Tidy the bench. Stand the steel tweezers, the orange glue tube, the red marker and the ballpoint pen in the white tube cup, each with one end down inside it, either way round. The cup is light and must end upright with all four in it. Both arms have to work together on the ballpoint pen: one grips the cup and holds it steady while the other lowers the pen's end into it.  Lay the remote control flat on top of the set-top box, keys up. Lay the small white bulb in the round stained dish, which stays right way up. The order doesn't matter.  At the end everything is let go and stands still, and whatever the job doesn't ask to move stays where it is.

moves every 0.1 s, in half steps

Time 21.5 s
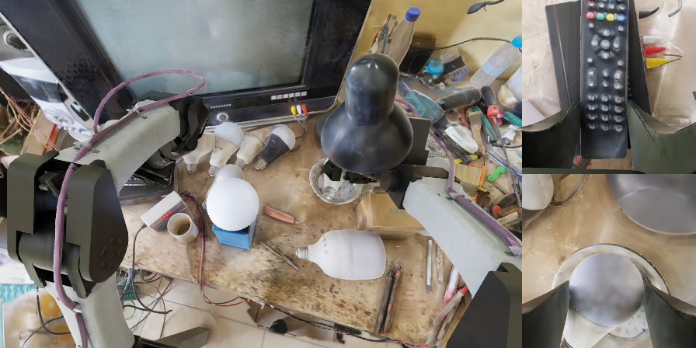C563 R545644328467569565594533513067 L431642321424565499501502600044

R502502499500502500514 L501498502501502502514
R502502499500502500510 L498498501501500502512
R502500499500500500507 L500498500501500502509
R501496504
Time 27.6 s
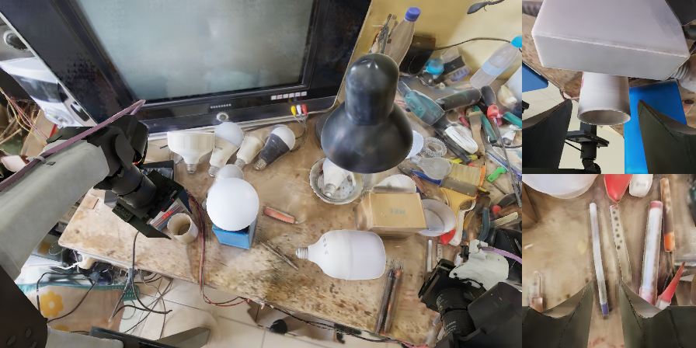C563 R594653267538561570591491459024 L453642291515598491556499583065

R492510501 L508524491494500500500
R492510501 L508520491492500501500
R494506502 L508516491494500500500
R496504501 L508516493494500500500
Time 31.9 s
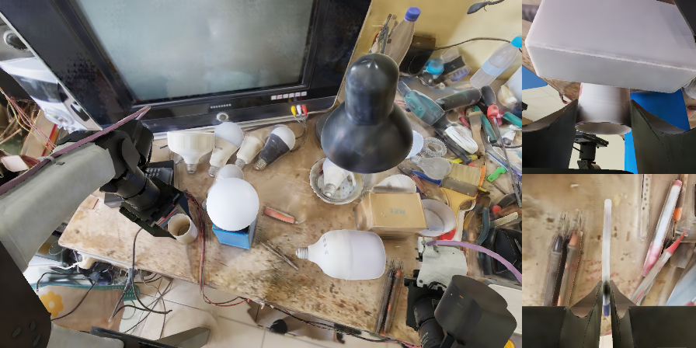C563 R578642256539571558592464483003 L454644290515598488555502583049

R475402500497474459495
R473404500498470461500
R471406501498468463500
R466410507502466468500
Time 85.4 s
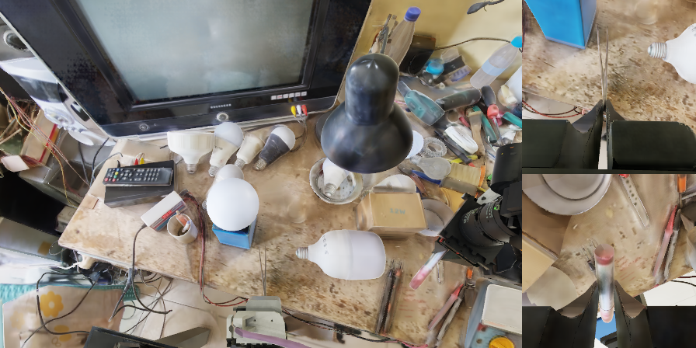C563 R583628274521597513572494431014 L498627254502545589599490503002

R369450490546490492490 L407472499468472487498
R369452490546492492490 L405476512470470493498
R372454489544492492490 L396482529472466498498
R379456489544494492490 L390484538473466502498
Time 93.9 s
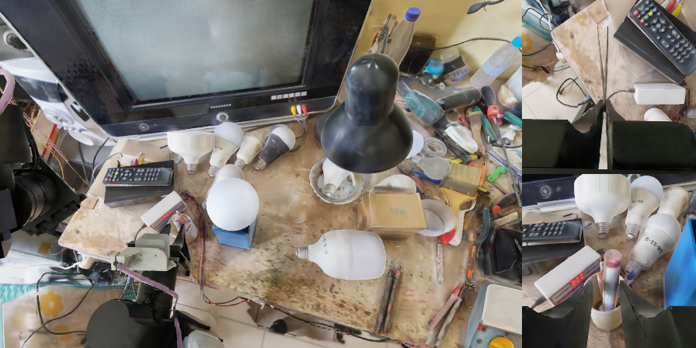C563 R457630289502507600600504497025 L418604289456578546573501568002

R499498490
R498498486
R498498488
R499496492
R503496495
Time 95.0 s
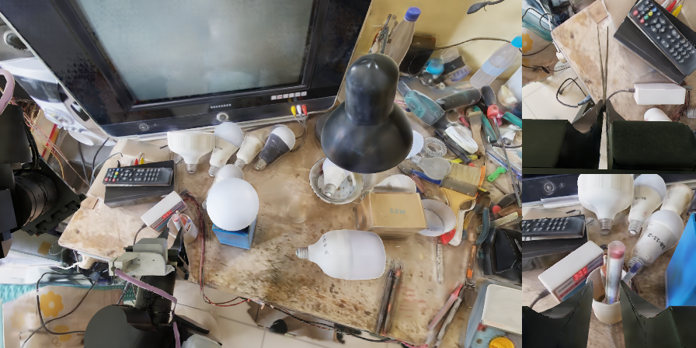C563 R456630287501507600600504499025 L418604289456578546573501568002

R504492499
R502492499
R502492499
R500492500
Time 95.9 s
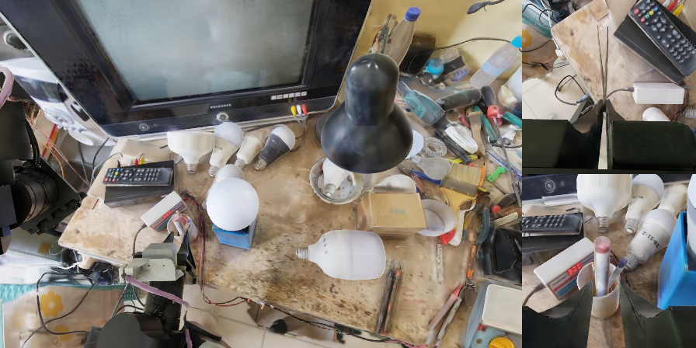C563 R459629284496508600600505504025 L418604289456579543571500571002

R510480472496472499500 L535502499495482477498
R523480474496472499500 L549504501494476468498
R560476472491484499500 L562506503494472462498
R592474472487496498500 L568506503495468458498
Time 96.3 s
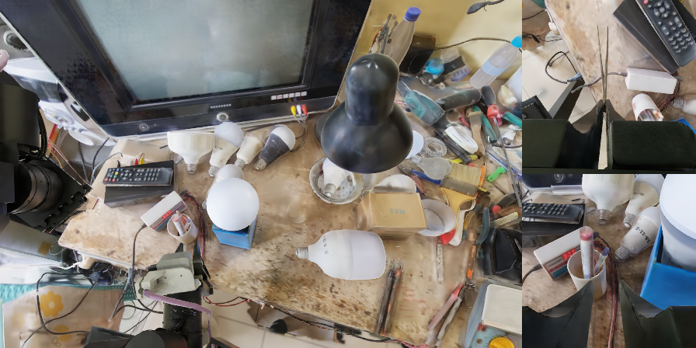C563 R467626278486513598599501514025 L423605288462587532561497579002

R614470476486508502500 L573506504494466456498
R623466485486516509500 L575506503496466455498
R627470490484518509500 L578506502494466456498
R629472490484518509500 L582504501492466454498
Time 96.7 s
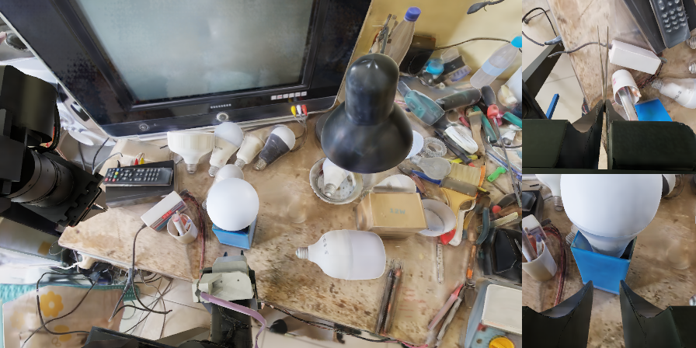C563 R490621273495523597600498506025 L432605288475594523545491589002

R625472491483516512500 L583504503491466452498
R621474490478512511500 L581504503489466453498
R618478489476508512500 L573504499489466453498
R614480488476504512500 L568504497489468453498
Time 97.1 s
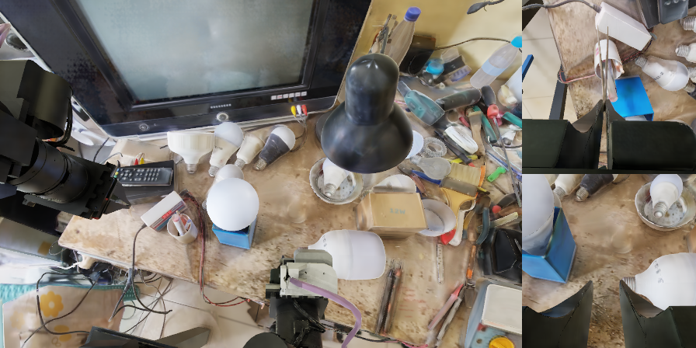C563 R516615270505534594600499495025 L441606289491598516526487596002

R611482485478502509500 L559502495487468452498
R608484484478500505500 L554500493485466452498
R606480483481498500500 L553504495485466452498
R602470484483496499500 L558504496485468454498
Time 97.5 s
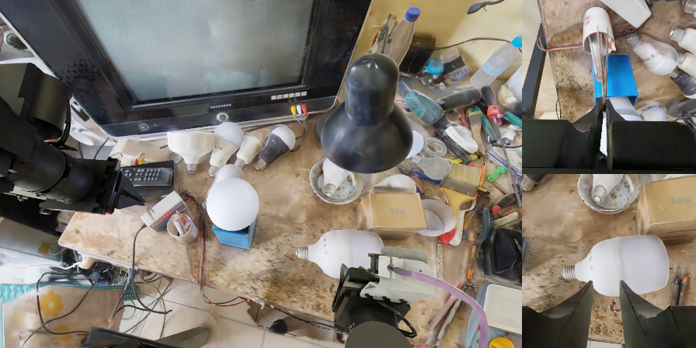C563 R537614266513544589599501485025 L447606290506599512510488599002

R553468494489490499500 L548506493487478466498
R506468504498482501500 L534510487486486477498
R482482510497480499500 L522514484487492485498
R486486509500488500500 L518514484487496487498
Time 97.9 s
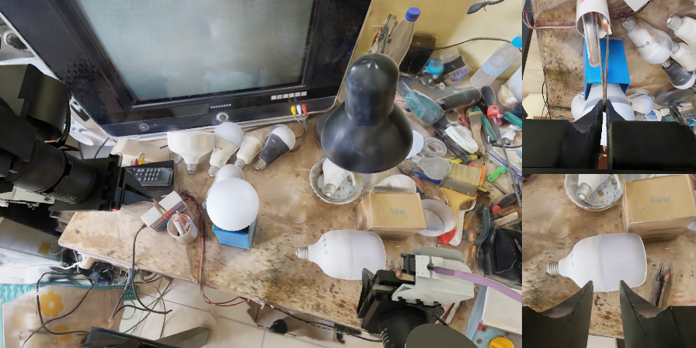C563 R545612264511548587599501487025 L451605290515598512500488599002

R492484509500492500500 L515516482488498489498
R494484508 L513514483489498491498
R497484509 L511510488492498494498
R498490507 L506506494494500496498
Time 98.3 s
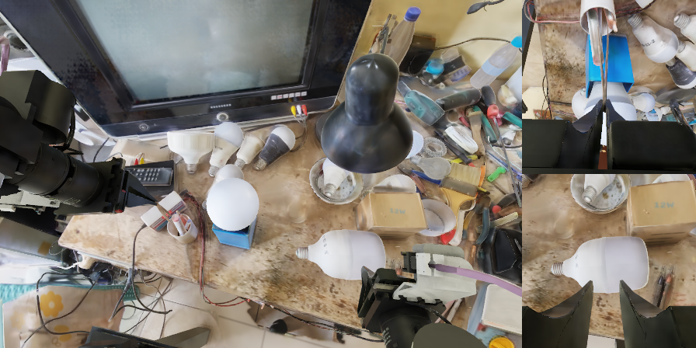C563 R544610265509547588599501490025 L452606289519598509499491600002

R499496504 L504504494
L501502497
hold
hold
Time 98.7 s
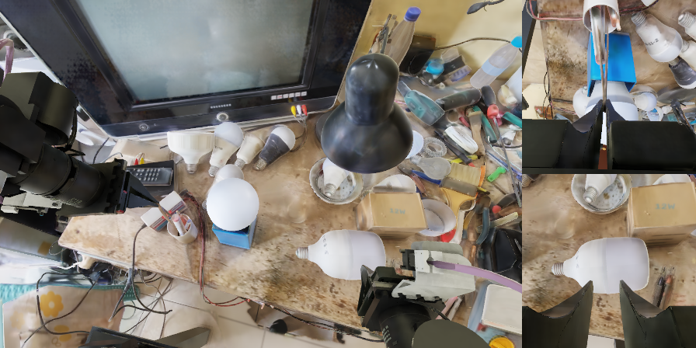C563 R544610265508548588600500490025 L453607289520598507499493600002

hold
L497516499501500502498
L495530497
L492548496
L492550501506500504498
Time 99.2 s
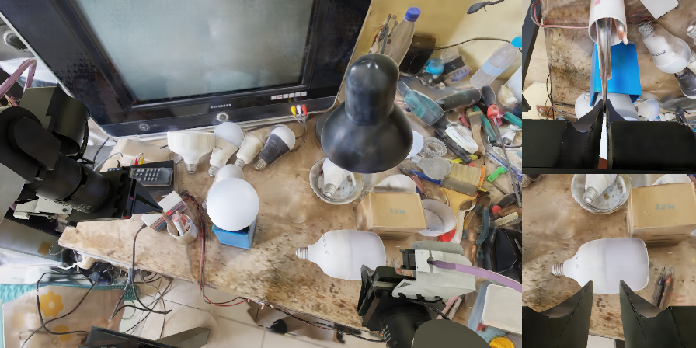C563 R544610266508548588600500490025 L452614288520598503498497600002

L492532501506500504498
L492524501508500504498
L490522503509500503498
L492524501508502504498
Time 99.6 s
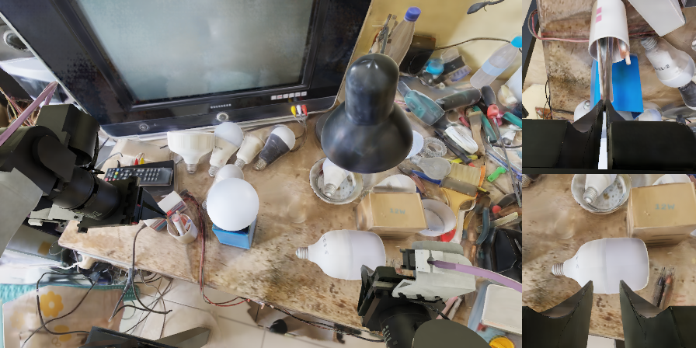C563 R544610266508548588600500490025 L452620288520598503498497600002

L492520501508502504498
L492514502509502503498
L492510502509502503498
L493506504509502503498
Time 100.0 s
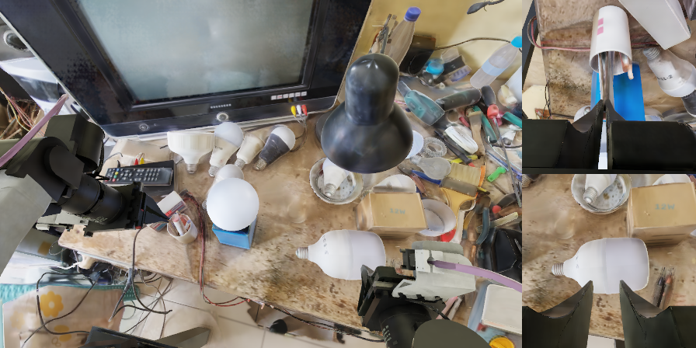C563 R544610266508548588600500490025 L452625287520598503497498600002

L493502504509502503498
L493502504509502503498
L493504504509504503498
L493502504509504503498
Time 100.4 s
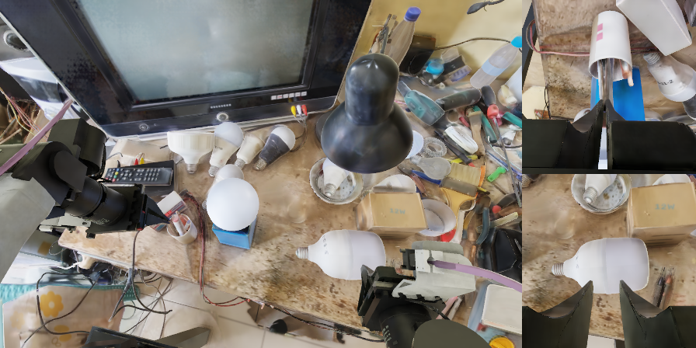C563 R544610266508548588600500490025 L451627287520598503497498600002

L493498504509504503498
L494494506508502504498
L496492506508502504498
L496492506509502503498
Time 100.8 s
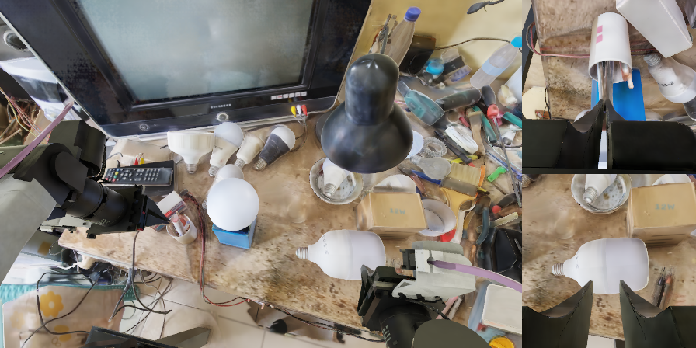C563 R544610266508548588600500490025 L451628287520598503497497600002

L496492506509502503498
L495492504508502504498
L496496501
hold
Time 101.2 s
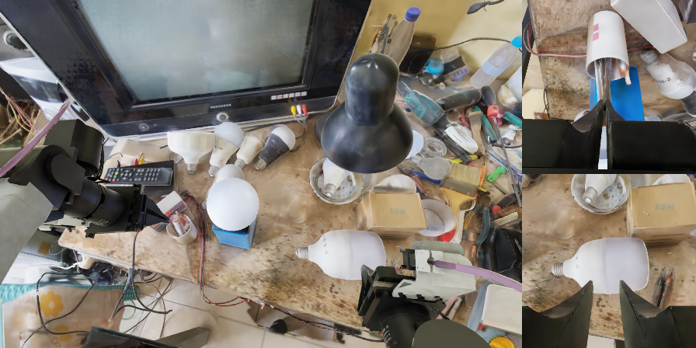C563 R544610266508548588600500490025 L451627288520598506498494600002

hold
hold
hold
hold
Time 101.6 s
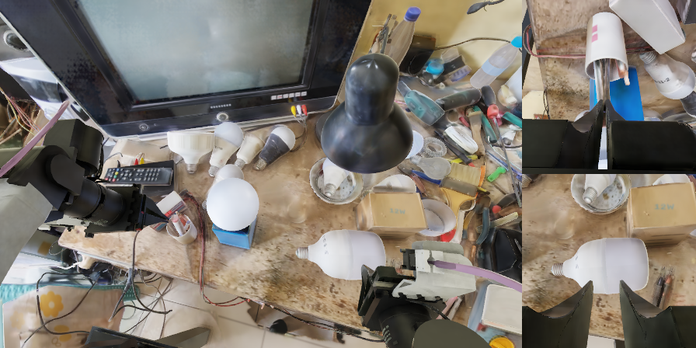C563 R544610266508548588600500490025 L451627288519598507498494600002

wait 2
L500500500500500500514
L500500500500500500514
L500500500500500500511
hold
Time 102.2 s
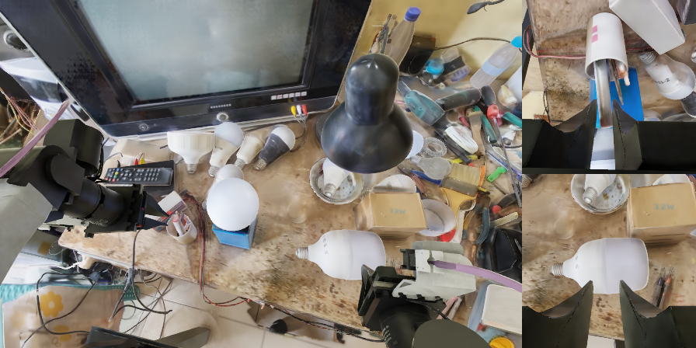C563 R544610266508548588600500490025 L451627288519598507498494600015

hold
hold
L494480502
L486460502500502500500
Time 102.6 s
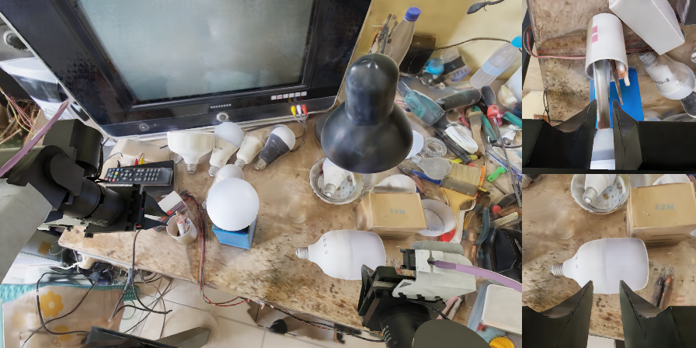C563 R544610266508548588600500490025 L450626287519598506498494600015

L472444505501510510500
L462436512505520522500
L458450512503528528500
L455466510500532532500
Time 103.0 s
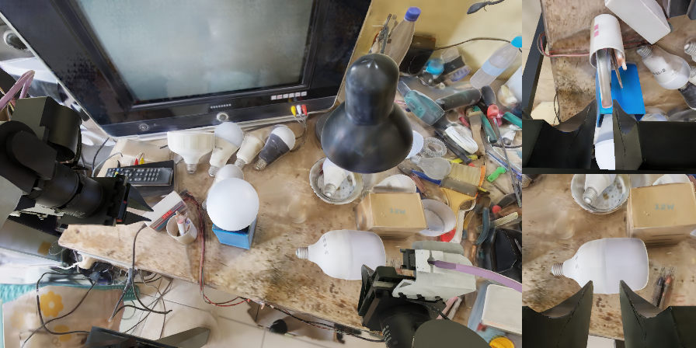C563 R544610266508548588600500490025 L445616288510599507507492599015

L456476506496534533500
L458474505495534535500
L452466507495536535529
L447460511495538535529
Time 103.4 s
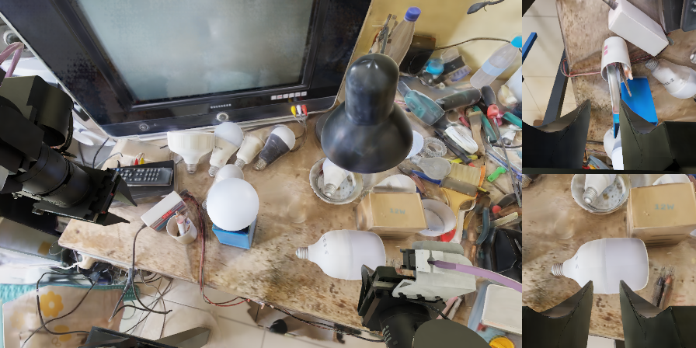C563 R544610266508548588600500490025 L438612288495600505523497597036

L459474511495528525516
L476488510497518516500
L491496505496510508500
L497496505497506505500
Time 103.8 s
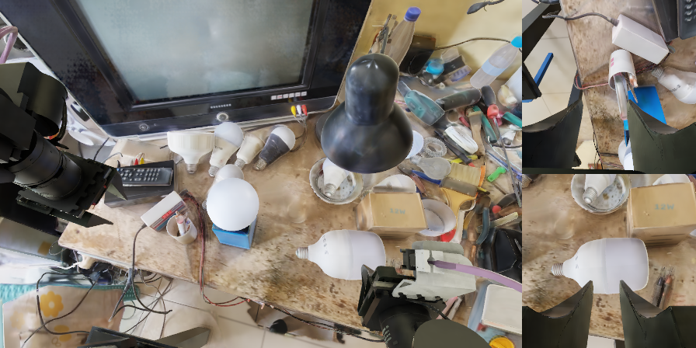C563 R544610266508548588600500490025 L435610288488599505532499595044

L500496506497504503500
L500496506
L500498506
L501500504
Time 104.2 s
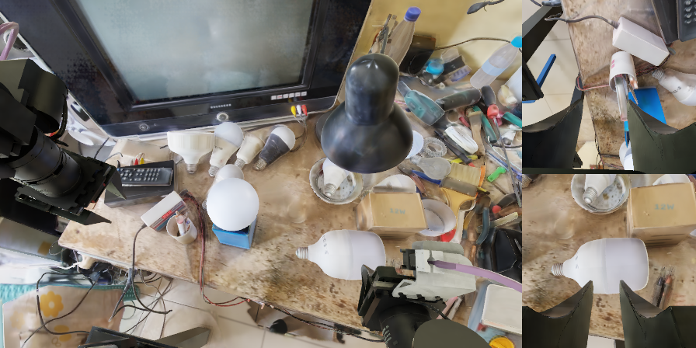C563 R544610266508548588600500490025 L434609289487599504533500595044

hold
hold
hold
hold
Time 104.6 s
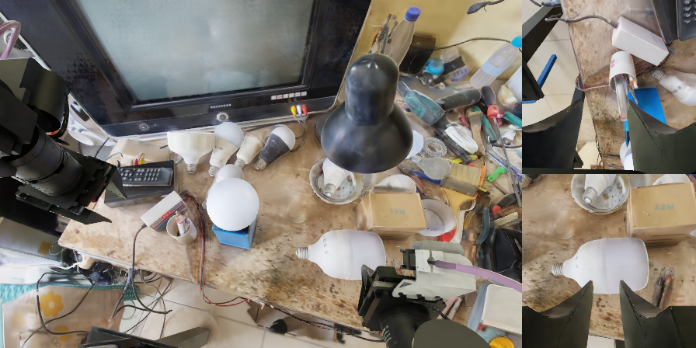C563 R544610266508548588600500490025 L434609289487599504533501594044

hold
hold
hold
hold
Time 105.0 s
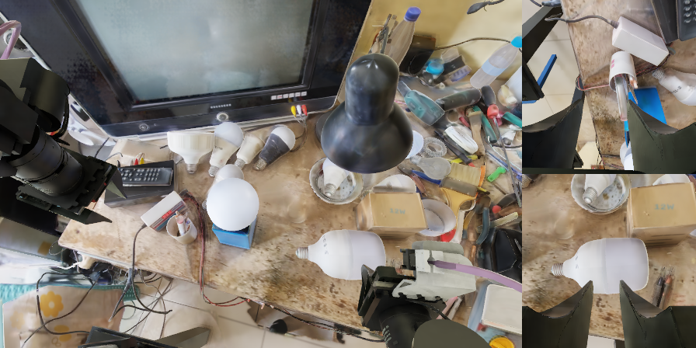C563 R544610266508548588600500490025 L434609289487599504533501594044

hold
hold
hold
hold
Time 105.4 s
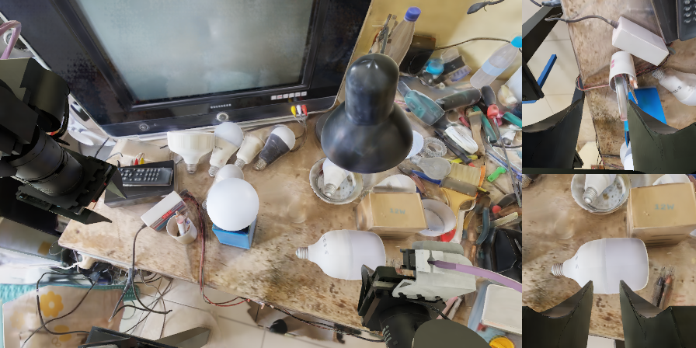C563 R544610266508548588600500490025 L434609289487599504533501594044

hold
hold
hold
hold
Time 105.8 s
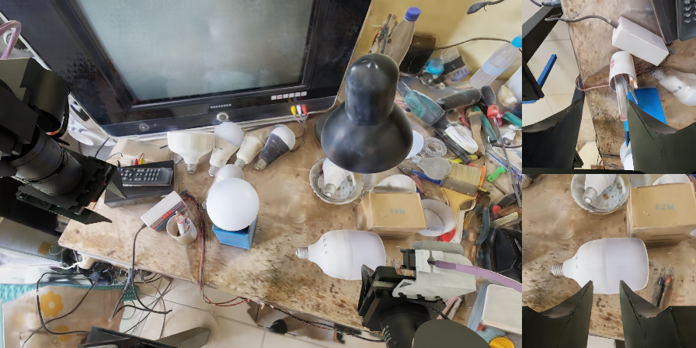C563 R544610266508548588600500490025 L434609289487599504533501594044

done
